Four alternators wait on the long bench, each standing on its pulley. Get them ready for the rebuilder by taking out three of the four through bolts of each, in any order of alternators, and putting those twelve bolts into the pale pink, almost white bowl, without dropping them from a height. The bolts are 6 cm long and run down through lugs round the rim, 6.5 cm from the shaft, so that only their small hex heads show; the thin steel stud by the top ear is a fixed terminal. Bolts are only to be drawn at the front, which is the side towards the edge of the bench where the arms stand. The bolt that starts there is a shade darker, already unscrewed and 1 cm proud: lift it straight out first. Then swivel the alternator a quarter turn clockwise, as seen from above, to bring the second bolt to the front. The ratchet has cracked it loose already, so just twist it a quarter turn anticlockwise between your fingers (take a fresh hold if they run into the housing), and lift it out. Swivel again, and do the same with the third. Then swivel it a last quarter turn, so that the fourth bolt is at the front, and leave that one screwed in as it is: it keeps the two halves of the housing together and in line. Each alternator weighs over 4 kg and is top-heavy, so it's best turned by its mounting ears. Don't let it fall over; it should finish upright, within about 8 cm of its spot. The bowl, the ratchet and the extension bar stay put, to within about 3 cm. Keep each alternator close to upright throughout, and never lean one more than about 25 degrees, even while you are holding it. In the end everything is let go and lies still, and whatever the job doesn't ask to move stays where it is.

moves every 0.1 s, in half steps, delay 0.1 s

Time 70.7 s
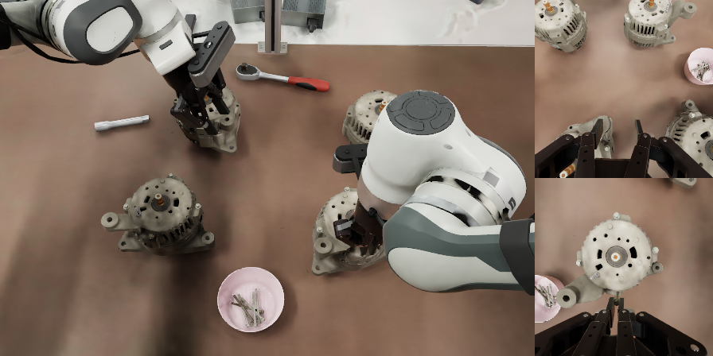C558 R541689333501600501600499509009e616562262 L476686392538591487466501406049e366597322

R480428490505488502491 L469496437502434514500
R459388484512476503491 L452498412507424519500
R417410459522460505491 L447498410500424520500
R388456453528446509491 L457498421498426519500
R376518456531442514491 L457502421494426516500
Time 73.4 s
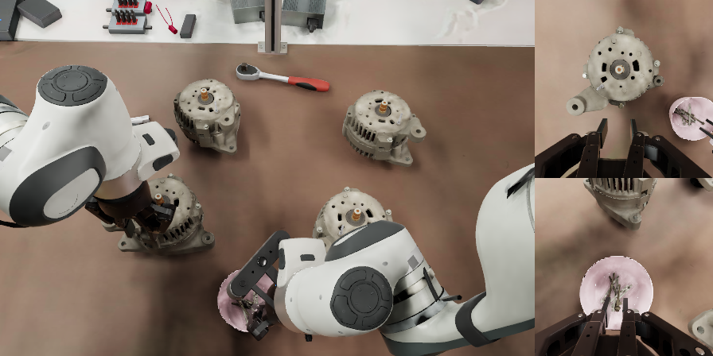C558 R497712317467590528565500576034e596575278 L448691340500600501598500482022e382560266

R509432505498494496540 L503540512499500498490
R512446503497492495540 L503524507
R517434508495490494539 L501522506
R509460500494492496530 L501510502
R520458515493484490520 L504518500
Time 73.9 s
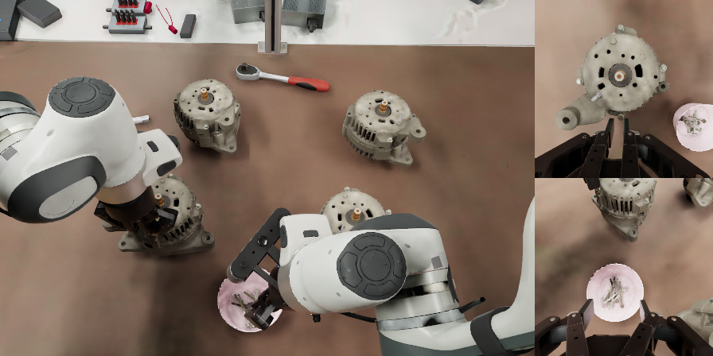C558 R499697320469592523559499581082e605569275 L449698342501600500598499482017e378562277

R535472514491470486510 L499510503
R543458531487464482500 L501516502
R540454523490466483500 L503510501
R552470526488450475500 L503510501
R570486540487434467500 L501506502
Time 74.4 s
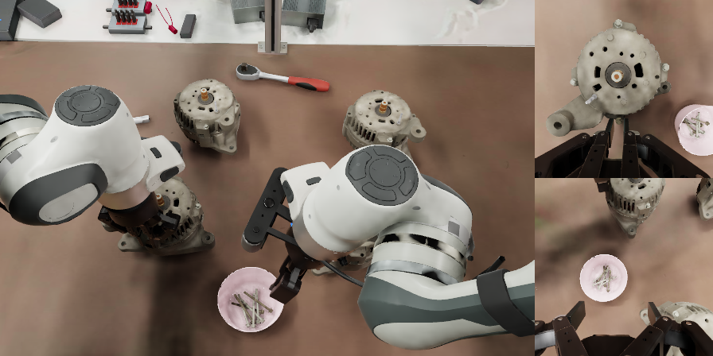C558 R510689325479597509530498595088e613567276 L449700342501600500598499482017e376563280

R572504555489440467500 L501504502
R552512544494452472500
R527522516499468483500
R515516508500482491500
R504508509501492497500
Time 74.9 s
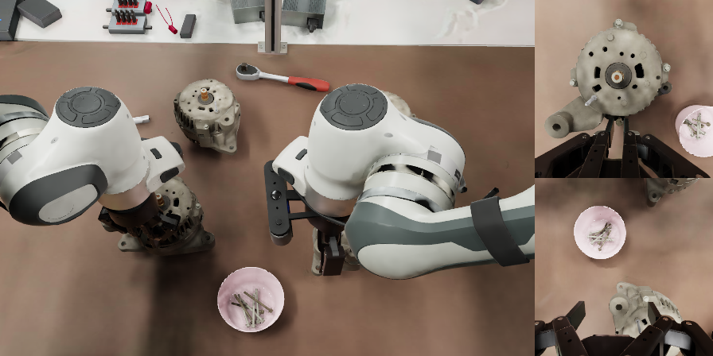C558 R523692335499600500492500600088e616570283 L449701342501600500598499482017e376563281

R501504502
R495500498
hold
hold
hold
R502504499499500498460 L500500500500500500483
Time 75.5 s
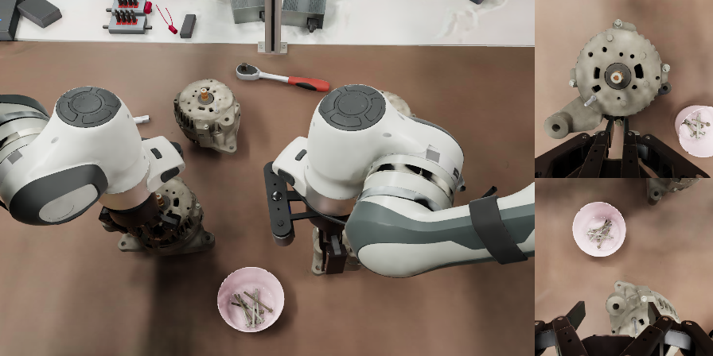C558 R523692335500600500491500600088e616570284 L449701342501600500598499482017e376563281

R502508499499500498460 L500500500500500500483
R500506500500500500460 L500500500500500500487
R497502499501500502460 L500500500501498502492
R497500499500500500460 L499500498501498502492
R502500499500500500460 L501498497500500500492
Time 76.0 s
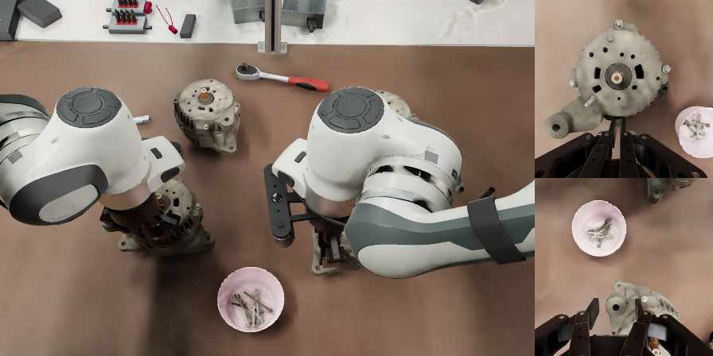C558 R523694335500600500491500600044e615571285 L449701342500600501599500483009e377563280

R500498500500502500460 L499486498
R500500500500502500464 L497472499
R491500509500518500464 L497448499
R482500519500532500464 L497432495
R477502531497548499490 L501432493
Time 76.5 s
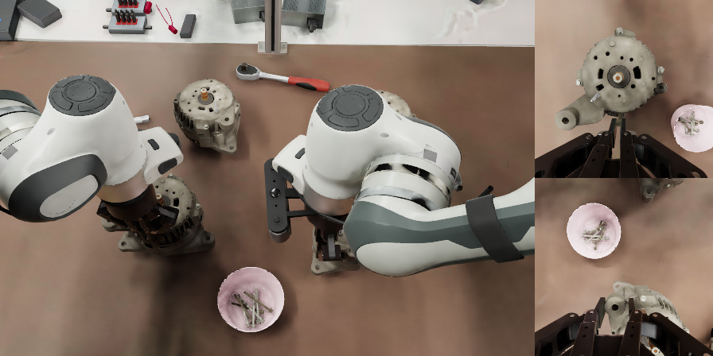C558 R522693337500600501504499600036e614572286 L449692342501600501599499483009e380561271

R475502540497560499490 L503440492
R480504547497564499490 L530466479506494499492
R486504546499564498490 L553482467514488498492
R495504546499564498490 L580510445523484498492
R498504547497562499490 L589524441528480498492
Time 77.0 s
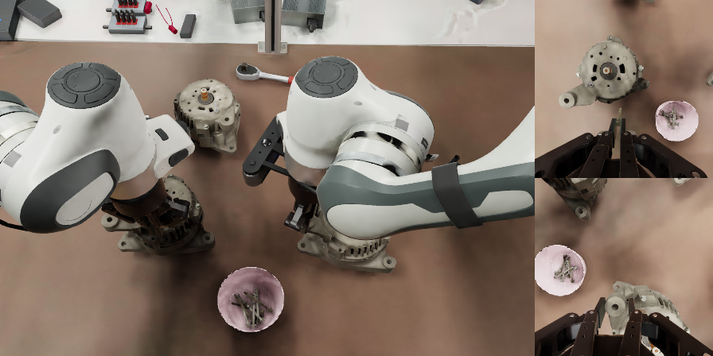C558 R517693350500600501559499581036e610577291 L460683335501599511600500491009e389560254

R505504548498562501490 L585538450526480499492
R506504526498536501490 L548528475514488502492
R507504523497536499490 L548534475514488502492
R516504534497554499490 L567548464521484501492
R522504543497564499490 L587574444526482503492
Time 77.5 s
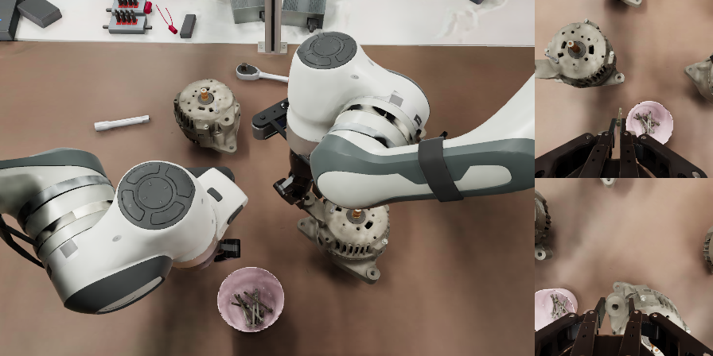C558 R520693362500600500592500539035e608579294 L481694323499595531600499507009e403568243

R527504538498562501490 L572584455522484505492
R531506534498562501490 L560578472517486503492
R535506528498560501490 L533568487510490502492
R535506523500556500490 L521566488505494502492
R525506511500538500490 L507546497
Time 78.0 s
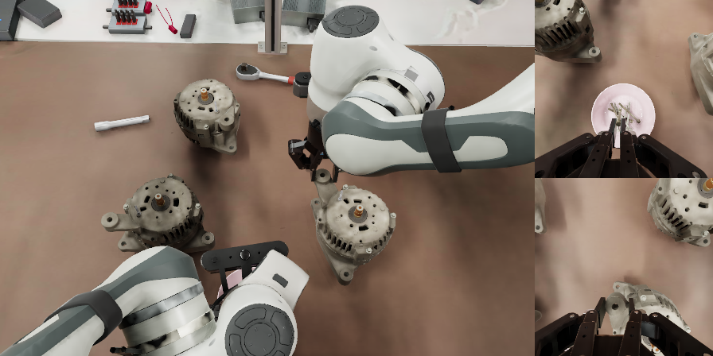C558 R528693371500600500599500488035e608580295 L493711316493590542599500515009e421583229

R513506500498520501490 L502530504
R505506496498508501490 L497514504
R501506493 L496510500
R499506494 L496506500
R499506494 L496506500
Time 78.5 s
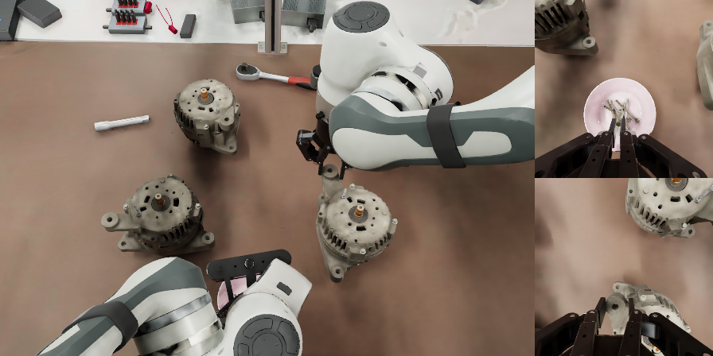C558 R530693372500600501598500480035e608579294 L493714316493591542599500516009e424586228

R499506494 L497506499
R499506494 L498504501
R499506494 L498504501
R499506494 L498504501
R499506494 L496504502
R499506494 L496504502
R499506494
R499506494
R500502496498500501514 L498502501500500500540
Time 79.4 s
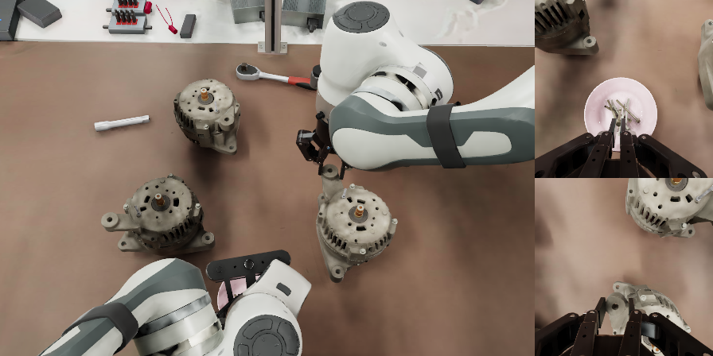C558 R530693372500600501598500480035e608579294 L493715316493591542599500516010e424586228

R500498500500500500513 L498502501500500500540
R500490500500500500513 L498488501500500500540
R500482500500500500508 L498474501500500500540
R503472488500502500500 L468452513493484499540
R504466476498504501500 L438442524488468499540
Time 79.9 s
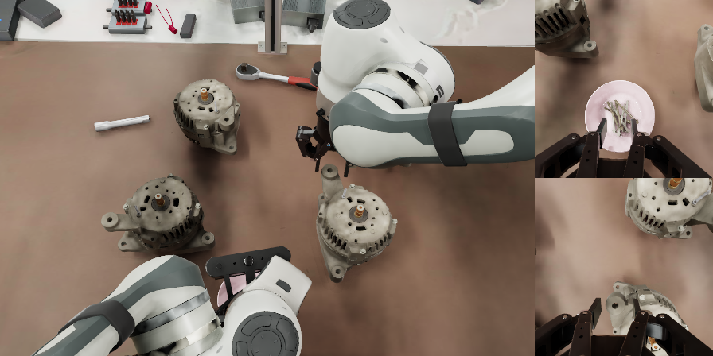C558 R530690372500600501598500479048e609577291 L491710317492591541598499521047e421583230

R509474449498508501500 L408438545482452495540
R514484432498512501500 L399440549481444493533
R519500414500514500500 L389448552481442491524
R520504411501516502500 L391450551481440487515
R520512411499516503500 L389458550482440484506
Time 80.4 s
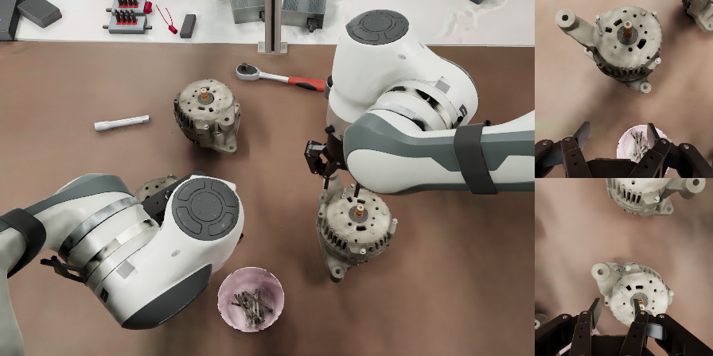C558 R534687355501600500595499468048e612570280 L465695332485597518574499567089e411572239

R518516415499516503500 L388460552483440483500
R516516424500514500500 L392470552487440482500
R513514434500512500500 L393478550489440481500
R509510449501508502500 L412502539492450484500
R508510461501506502500 L431516532494462487500
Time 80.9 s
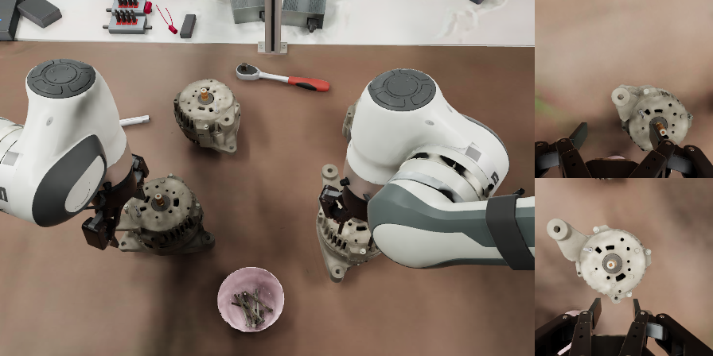C558 R538690336501600500590499457048e614564268 L436688347497600501527500596088e401565248

R505508473 L468528517498480492500
R502504481498504501500 L487528506500492496500
R499500494 L503518496
L501506497
hold
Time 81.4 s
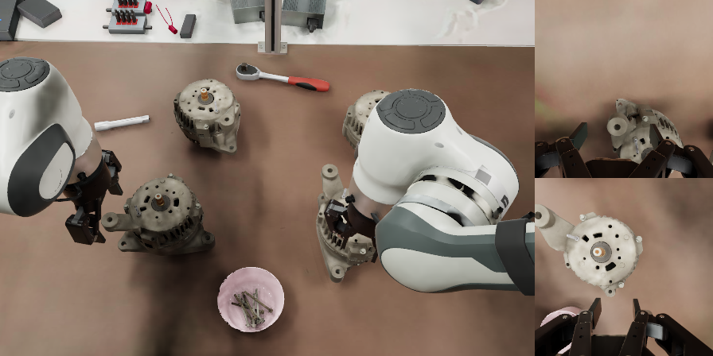C558 R538691332500600500589500455048e615563265 L432693349501600501517499598088e399564253

hold
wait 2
R503502501500498500464 L499504498498500501460
R505506502500496500464 L500508496498500501460
R510516507500494500467 L501506497500500500460
R511522510500492500478 L502502499500500500460
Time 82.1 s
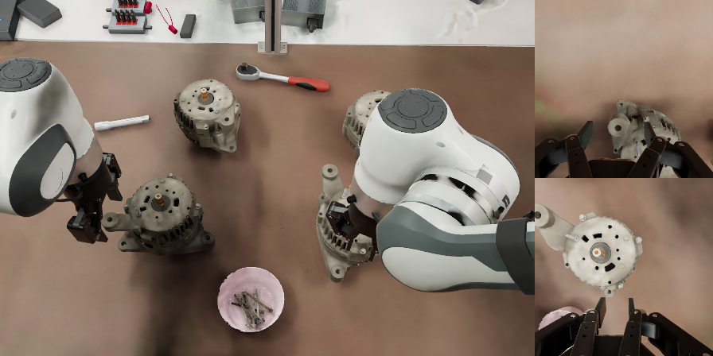C558 R539692333500600499590499457025e615563266 L432694348500600500517500598066e399564253

R510530511500494500488 L500502500500500500460
R505532506503496501500 L500502500500500500460
R501528502 L500502500500502500460
R501522502 L501502502500502500463
R499514503 L494502511500518500466
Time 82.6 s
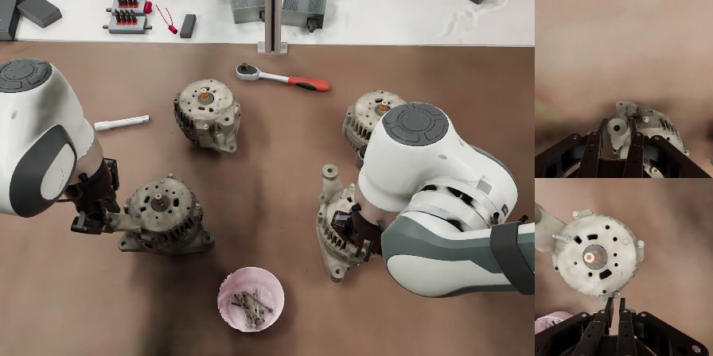C558 R541699334500600500592500460012e614564270 L431694349500600501520499598035e397563256

R499510503 L489502523500532500466
R498506501 L488502536497548499466
L488502545498560501490
L496502548498564501490
L500504548500562500490
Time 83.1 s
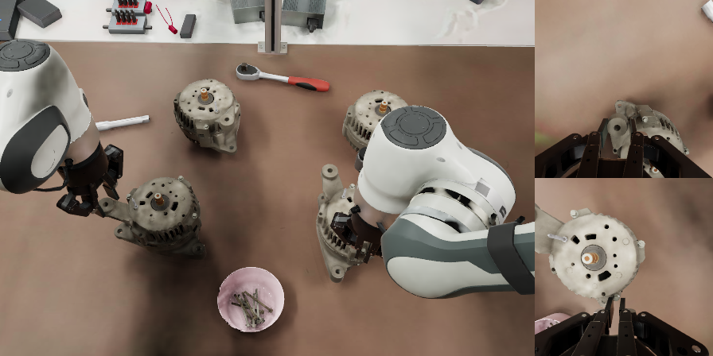C558 R541700334500600500592500460012e614565270 L428694359500600501560499580035e395563265

L509504547500562500490
L513504547498562501490
L521504545496564502490
L525504544496564502490
L530504537498562501490
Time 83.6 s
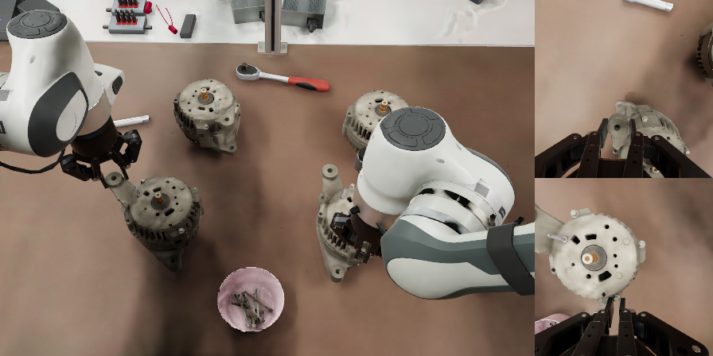C558 R541700334500600500592500460012e614565271 L432694372500600501595500532035e402568273

L533504533498562501490
L536506530497560499490
L536506525498556501490
L525504515498536501490
L514504507498520501490
